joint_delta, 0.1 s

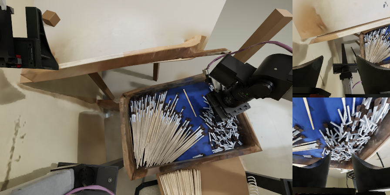R joints 51 126 106 -69 0 23, 241 -82 68, 0 1 -100, 47 -88 -1, 54. L joints 12 85 111 -88 6 11, 274 444 319, 48 -1 -88, -1 -100 0, 87. Camera 111 176 577, 34 5 -94, 6 -100 -3

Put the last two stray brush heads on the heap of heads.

R548484538462498590506
